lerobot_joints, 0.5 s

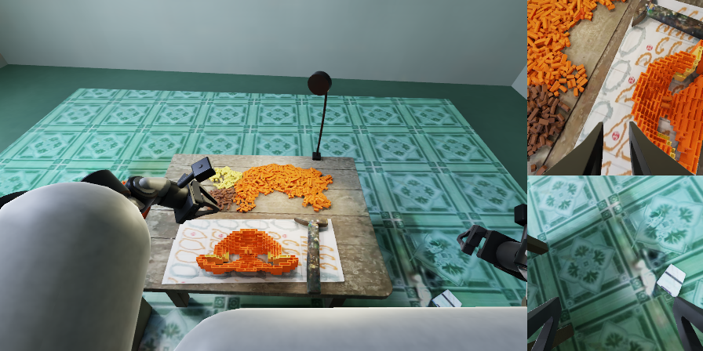R joints 30 18 48 -127 36 69 -10, 379 -454 68, 63 -11 -77, -41 -89 -21, 89. L joints -6 77 -23 -122 31 15 -40, 457 186 137, 26 -66 -71, -93 -37 0, 20. Torso joints 240. Base. Camera 66 58 641, 70 1 -71, 0 -100 -1
{"right_j1.pos": 29.5, "right_j2.pos": 18.4, "right_j3.pos": 47.5, "right_j4.pos": -127.1, "right_j5.pos": 36.2, "right_j6.pos": 69.5, "right_j7.pos": -9.6, "right_grip.pos": 99, "left_j1.pos": -6.4, "left_j2.pos": 77.0, "left_j3.pos": -23.2, "left_j4.pos": -122.2, "left_j5.pos": 30.7, "left_j6.pos": 15.0, "left_j7.pos": -40.3, "left_grip.pos": 22, "t1.pos": 240.0, "forward.pos": 0.0, "left.pos": 0.0, "turn_left.pos": 0.0}

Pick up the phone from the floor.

{"right_j1.pos": 25.9, "right_j2.pos": 20.7, "right_j3.pos": 49.7, "right_j4.pos": -116.9, "right_j5.pos": 34.7, "right_j6.pos": 66.5, "right_j7.pos": -10.2, "right_grip.pos": 100, "left_j1.pos": -6.4, "left_j2.pos": 77.0, "left_j3.pos": -23.2, "left_j4.pos": -122.2, "left_j5.pos": 30.7, "left_j6.pos": 15.0, "left_j7.pos": -40.3, "left_grip.pos": 24, "t1.pos": 240.0, "forward.pos": 0.0, "left.pos": 0.0, "turn_left.pos": 0.0}
